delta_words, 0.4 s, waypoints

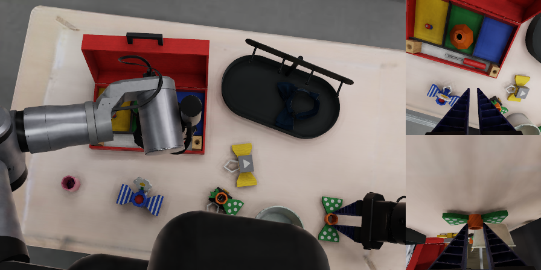R 311 1195 21, -58 81 7, -13 0 -99, 27. L -75 1079 193, -3 100 8, 96 0 27, 15. Camera 1222, 0 98 18, 100 0 0

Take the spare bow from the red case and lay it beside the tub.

R right 0 close 27 L left 8 down 6 away 14 tipnear 2 cw 26 tipleft 1 close 1
